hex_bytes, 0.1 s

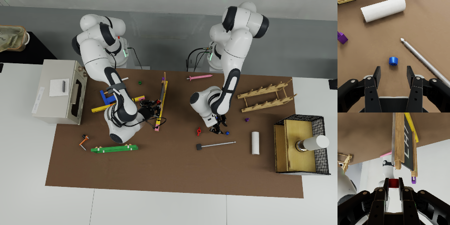R -65 1215 397, 53 53 66, -79 3 62, 21. L 339 1400 285, 61 71 -37, -52 0 -86, 51. Camera 1449, 0 96 27, 100 0 0

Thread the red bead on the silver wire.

8208058108017E5805FFE8008008008008008006A7
